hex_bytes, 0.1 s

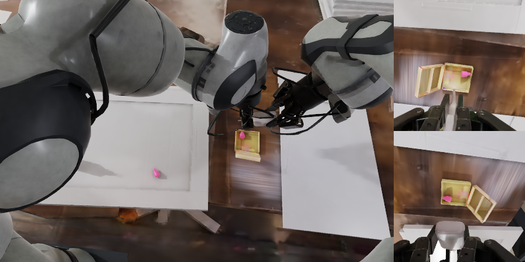R 231 711 423, -48 88 -2, 3 -1 -100, 39. L 166 721 421, 19 98 2, -3 -2 100, 15. Camera 865, 4 88 47, 100 -4 0

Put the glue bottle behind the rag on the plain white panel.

87A80C7D47F77F780AFFA80980B804800800800FFF
